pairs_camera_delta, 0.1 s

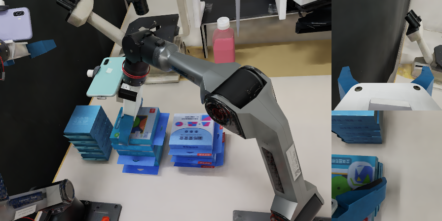R -97 43 859, -21 58 79, 18 -77 62, 117. L -390 -171 857, -1 -32 95, 96 -28 -9, 128. Camera 761, -21 -64 -74

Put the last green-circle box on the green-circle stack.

R: position x=-4 y=-6 z=-9 rotation rx=+0.3 ry=-1.1 rz=-0.2 grip=-38 | L: grip=+1
